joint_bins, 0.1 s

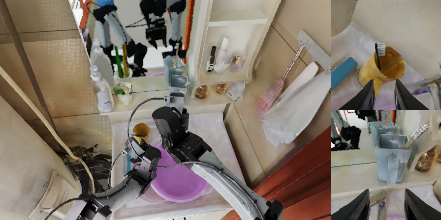R joints 36 90 96 -31 44 17, 423 -90 386, 93 -18 -31, -19 -98 2, 43. L joints -40 102 54 20 -46 -55, 425 51 151, 93 15 -32, 31 -78 54, 26. Camera -26 2 958, 61 -8 -79, -13 -99 0

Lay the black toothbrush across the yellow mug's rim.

128 128 127 128 128 128 111 125 135 138 118 119 120 69
